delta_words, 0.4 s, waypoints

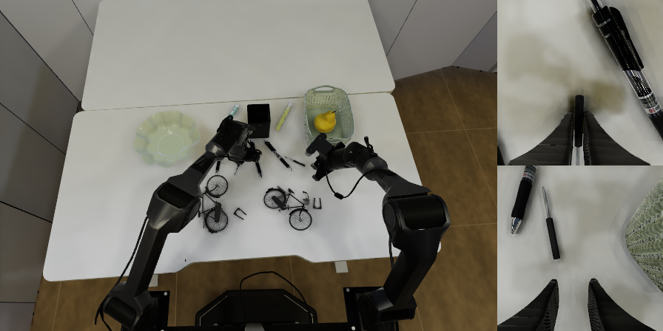R 214 917 427, -30 89 33, 63 -7 77, 21. L -39 947 452, 5 100 7, 94 -3 -33, 5. Camera 960, -1 91 42, 100 1 0

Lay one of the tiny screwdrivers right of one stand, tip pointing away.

R tipaway 0 close 1 L right 4 up 46 away 7 tipaway 4 tipright 2 close 5
